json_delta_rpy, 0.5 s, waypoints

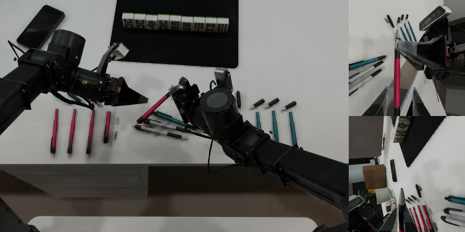R 346 -1 132, 69 57 -44, -31 -32 -90, 10. L 317 76 155, -7 -89 -46, -39 -40 83, 29. Camera 0 1 850, 37 0 -93, 0 -100 0

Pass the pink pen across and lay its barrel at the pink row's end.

{"right": {"position": {"x": 2.6, "y": -0.3, "z": 7.9}, "rotation": {"roll": 1.5, "pitch": -1.3, "yaw": -0.7}, "grip": 0.00}, "left": {"position": {"x": 1.0, "y": -0.5, "z": -2.4}, "rotation": {"roll": 0.9, "pitch": -1.0, "yaw": 0.3}, "grip": 0.34}}
